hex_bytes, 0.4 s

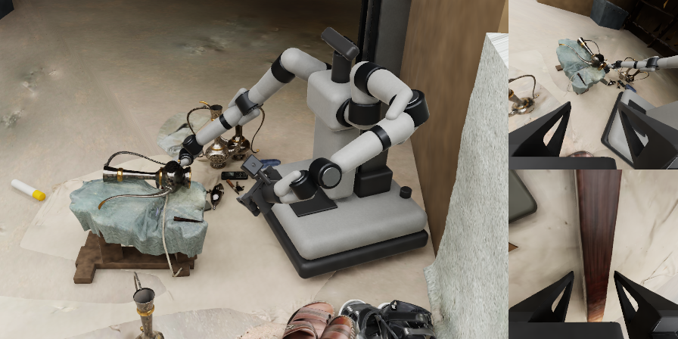R -353 1369 1842, -34 94 -2, -94 -34 -4, 68. L -13 893 1211, -61 43 67, 59 -33 74, 77. Camera 1393, 0 56 83, 100 0 0

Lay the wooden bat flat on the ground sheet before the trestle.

7F880F7F97FD804819FFF80080080080080080022C
